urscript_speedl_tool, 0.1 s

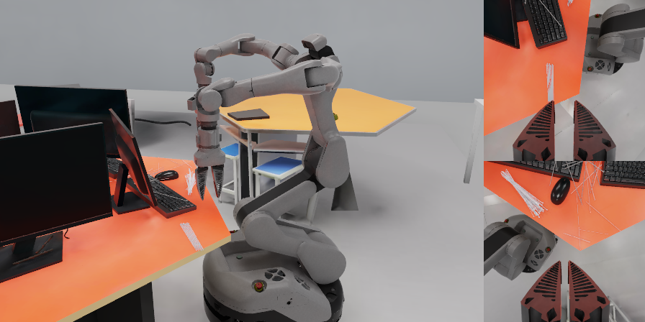R -193 674 2202, -3 100 -4, -76 0 65, 16. L -110 650 1448, -1 100 0, 93 1 36, 48. Base. Camera 814, 0 34 94, 100 0 0

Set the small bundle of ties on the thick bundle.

speedl(in_tool([0.000, 0.000, 0.000, 0.00, 0.00, 0.00]), a=5) # right
rq_move(221) # right
speedl(in_tool([0.000, 0.000, 0.000, 0.00, 0.00, 0.00]), a=5) # left
rq_move(153) # left
set_base([0.047, -0.015, 0.01])
